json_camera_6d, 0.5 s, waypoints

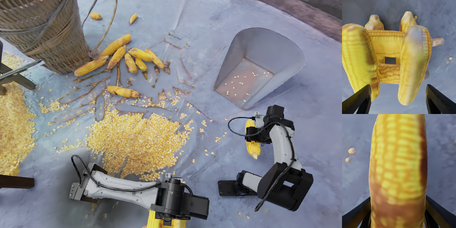R 403 119 891, 0 31 95, 99 11 -3, 59. L 7 350 651, 2 59 80, 100 2 -4, 69. Camera 930, 1 -50 -87
{"right": {"position": [0.403, 0.119, 0.891], "rotation": [0.114, -0.944, 0.310, 0.993, 0.108, -0.035], "gripper": 0.059}, "left": {"position": [0.007, 0.350, 0.651], "rotation": [0.038, -0.804, 0.593, 0.999, 0.021, -0.036], "gripper": 0.069}}

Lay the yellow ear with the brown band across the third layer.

{"right": {"position": [0.327, 0.091, 0.867], "rotation": [-0.089, -0.963, 0.255, 0.996, -0.081, 0.042], "gripper": 0.018}, "left": {"position": [-0.029, 0.278, 0.690], "rotation": [-0.130, -0.833, 0.538, 0.991, -0.132, 0.036], "gripper": 0.081}}
